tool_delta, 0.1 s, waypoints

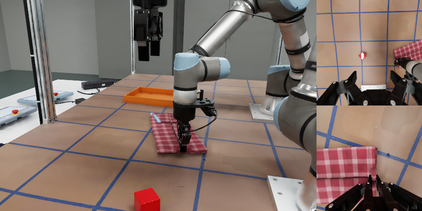R 90 417 815, 0 100 0, 10 0 -100, 12. L -18 82 597, 0 100 0, 24 0 97, 88. Camera 441, 0 31 95, 100 -1 0

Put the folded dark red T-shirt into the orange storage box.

R502463432500499500488 L500500500500500500500
